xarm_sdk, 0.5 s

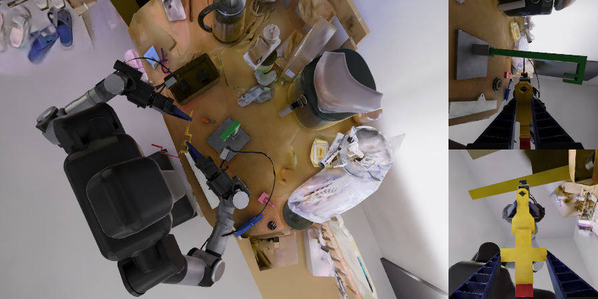R 203 82 237, -16 97 20, -20 17 -97, 66. L 251 161 241, 63 -73 -25, 20 -16 97, 24. Camera 281 -58 1347, 3 5 -100, 90 -44 1
right.set_servo_cartesian([202.7, 81.9, 237.4, -78.3, 9.6, 11.4])
right.set_gripper_position(541)
left.set_servo_cartesian([251.3, 161.3, 240.9, 104.8, 2.5, 41.4])
left.set_gripper_position(195)

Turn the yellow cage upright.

right.set_servo_cartesian([202.8, 81.9, 237.6, -78.3, 9.7, 11.5])
right.set_gripper_position(729)
left.set_servo_cartesian([250.9, 161.5, 240.6, 104.7, 2.5, 41.4])
left.set_gripper_position(0)
